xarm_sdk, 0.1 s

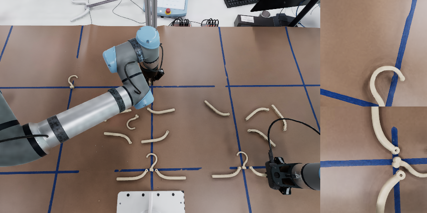R 167 -486 43, 0 0 -100, 100 -5 0, 11. L 602 -3 39, 0 1 -100, 25 -97 -1, 17. Camera 190 -22 798, 36 -3 -93, -3 -100 2
right.set_servo_cartesian([167.0, -485.8, 42.6, 180.0, -0.2, 87.2])
right.set_gripper_position(109)
left.set_servo_cartesian([601.8, -3.5, 39.3, -179.5, 0.0, 14.4])
left.set_gripper_position(166)

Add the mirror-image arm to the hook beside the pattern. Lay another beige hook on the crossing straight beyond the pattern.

right.set_servo_cartesian([166.4, -487.3, 42.0, 180.0, -0.1, 87.2])
right.set_gripper_position(0)
left.set_servo_cartesian([601.1, -6.3, 40.2, -179.6, 0.0, 14.2])
left.set_gripper_position(0)
